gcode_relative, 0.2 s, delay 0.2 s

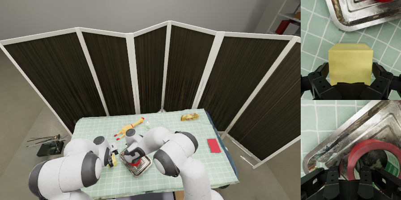R 432 103 28, 0 0 -100, -100 -6 0, 32. L 369 292 52, 0 0 -100, -89 -45 1, 85. Camera -58 -17 1161, 70 -2 -71, -4 -100 0

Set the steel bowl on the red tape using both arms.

T1 G91 G1 X-0.3 Y0.4 Z10.1 A0.0 B0.0 C0.0 S31.9
T2 G91 G1 X0.1 Y-0.9 Z9.7 A0.0 B0.0 C0.3 S85.0
